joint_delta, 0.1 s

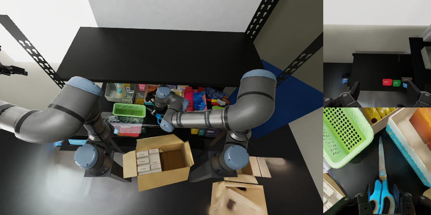R joints -24 -106 -118 -37 87 14, 353 36 55, 11 13 -98, 78 -63 0, 47. L joints -17 -81 -91 -89 63 71, 377 765 414, 48 0 -88, 0 -100 0, 88. Camera -174 17 1015, 51 -2 -86, 0 -100 2

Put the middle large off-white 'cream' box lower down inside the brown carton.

R507499500494497522501
